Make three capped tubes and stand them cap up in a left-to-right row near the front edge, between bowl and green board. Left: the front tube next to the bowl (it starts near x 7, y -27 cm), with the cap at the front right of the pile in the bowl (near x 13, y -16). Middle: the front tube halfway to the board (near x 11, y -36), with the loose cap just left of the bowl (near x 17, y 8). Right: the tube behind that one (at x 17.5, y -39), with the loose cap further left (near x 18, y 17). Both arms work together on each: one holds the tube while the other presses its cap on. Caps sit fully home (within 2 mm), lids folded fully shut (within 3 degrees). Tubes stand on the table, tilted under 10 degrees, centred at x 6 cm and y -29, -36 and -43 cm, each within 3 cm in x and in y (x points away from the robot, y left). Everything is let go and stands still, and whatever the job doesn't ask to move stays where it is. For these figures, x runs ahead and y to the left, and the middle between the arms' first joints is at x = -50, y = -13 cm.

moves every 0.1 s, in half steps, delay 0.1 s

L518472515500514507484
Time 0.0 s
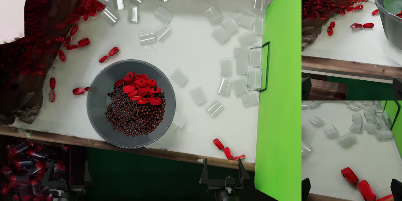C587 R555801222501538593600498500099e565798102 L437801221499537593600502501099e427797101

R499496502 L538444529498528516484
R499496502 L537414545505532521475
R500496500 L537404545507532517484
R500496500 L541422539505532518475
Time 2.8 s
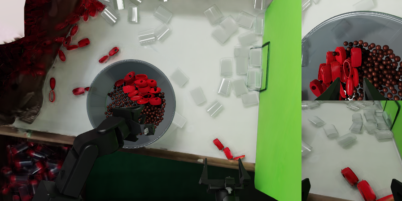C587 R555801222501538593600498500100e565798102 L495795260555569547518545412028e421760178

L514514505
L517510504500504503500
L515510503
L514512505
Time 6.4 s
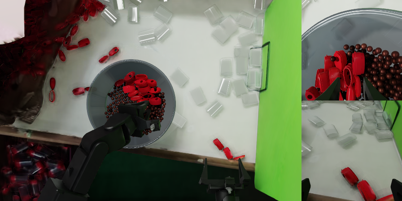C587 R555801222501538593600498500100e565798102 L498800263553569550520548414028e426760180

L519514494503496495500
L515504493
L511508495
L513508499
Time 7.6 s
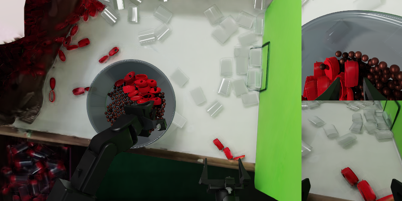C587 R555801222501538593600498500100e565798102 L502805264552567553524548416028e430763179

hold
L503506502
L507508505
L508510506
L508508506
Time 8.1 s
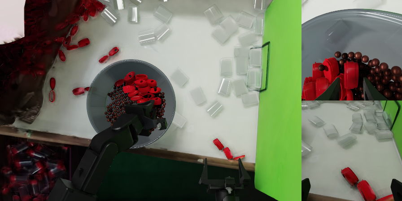C587 R555801222501538593600498500100e565798102 L503806264552567553524548416028e431762180

L505508506
L504510505
L504508505
L505506503
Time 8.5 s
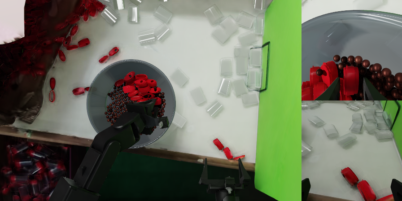C587 R555801222501538593600498500100e565798102 L504807265552567553524548416028e432762181

L503502502
hold
hold
hold
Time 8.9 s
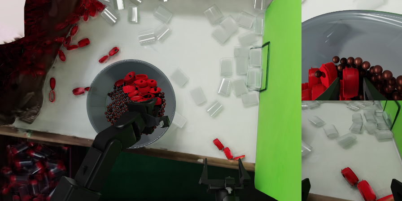C587 R555801222501538593600498500100e565798102 L504808266552567553524548416028e433761181

L502502501
L503502502
L503504502502500501493
L503504502502500501493
L502504501500500500484
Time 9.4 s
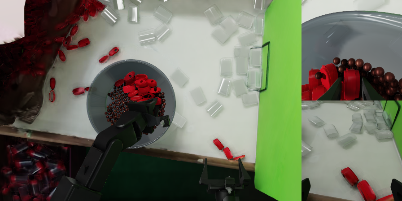C587 R555801222501538593600498500100e565798102 L505808266552567553524549416023e434761181

L502502501500500500488
L499500502500500500495
L500500500500500500495
L500500500500500500495
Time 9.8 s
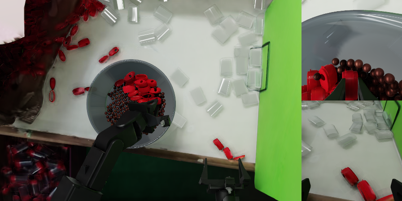C587 R555801222501538593600498500100e565798102 L505809267552567553524549416014e434761182

L500500500500500500504
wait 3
L492492497
L486484495499498502500
L483470493
L483458493
L477470498
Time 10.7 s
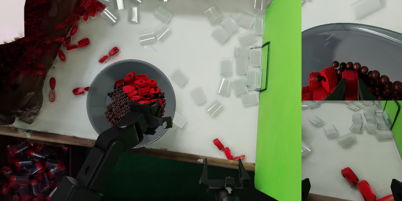C587 R555801222501538593600498500100e565798102 L506805265551568552522549415014e434761182

L478490499
L483504496
L485504497
L485502497
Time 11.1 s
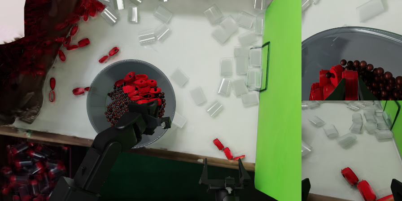C587 R555801222501538593600498500100e565798102 L505803265551567553523549416014e432761181

L486502500
L490500500
L488500499
L488500499
L490500500
L487502501
L488502499
L487502501
L488502499
L487502501
L488502499
L487502501
L488502499
L487502501
L487502501
L487502501
L487502501
L487502501
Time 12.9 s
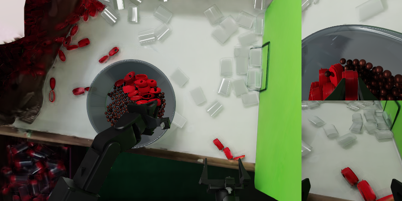C587 R555801222501538593600498500100e565798102 L504803265551567553523549416014e432761181

L490502500
L497500498
hold
hold
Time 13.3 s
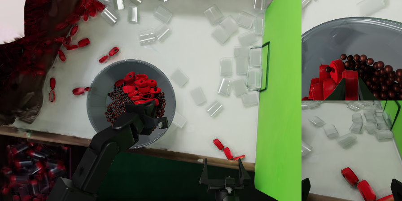C587 R555801222501538593600498500100e565798102 L503803265551567554523549416014e431762180

hold
hold
L496466502503494485500
L493432503506490470500
L486418502510488465500
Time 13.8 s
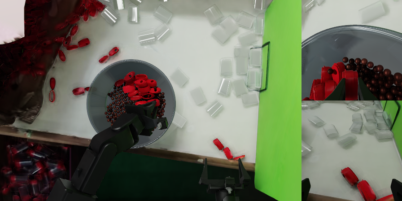C587 R555801222501538593600498500100e565798102 L503799265555563555529547417014e430763179

L483422503510486465500
L486432500509488467500
L486438495507488466500
L477446498509484467500
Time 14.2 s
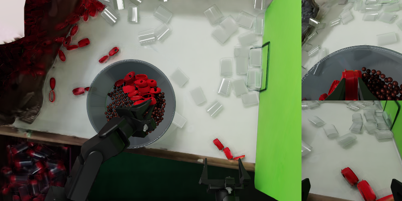C587 R555801222501538593600498500100e565798102 L500784265563545563548541423014e425769172

L473454496507484469500
L475464494506486467500
L476466496506484467500
L470476494504482466500
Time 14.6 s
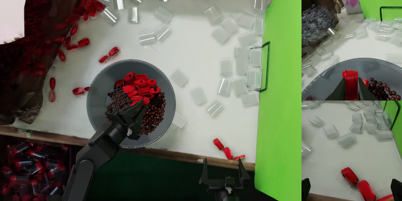C587 R555801222501538593600498500100e565798102 L495776265563527573566531431014e425776165

L471482492504484466500
L471490492503484468500
L473488493504482466500
L476488493503482465500
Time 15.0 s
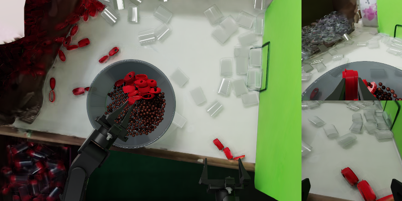C587 R555801222501538593600498500100e565798102 L485773264557511582580516442014e425782156

L478492489503484465500
L474490492504484466500
L473492493504482466500
L475492494503482465500
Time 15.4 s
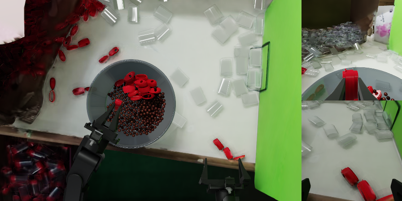C587 R555801222501538593600498500100e565798102 L476772263546496589589497454014e428788149

L479492492503484465500
L473492493504482466500
L470494494503482465500
L473494493503482465500
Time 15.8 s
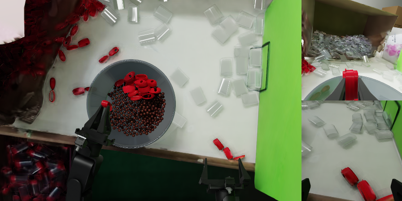C587 R555801222501538593600498500100e565798102 L467771262531485594591477466014e434792143

L473494493503482465500
L475494494503482465500e529508486
L472496495501482467500e522506489
L477500494501484471500
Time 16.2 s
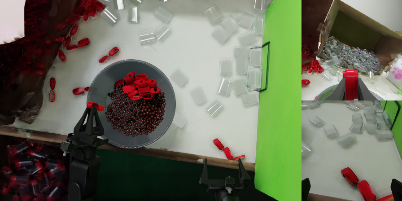C587 R555801222501538593600498500100e565798102 L457770261511478597587455479014e440794139

L479502492500482468500
L480506493500480466500
L480508493499480467500e528502495
L482510495497482469500e518500498
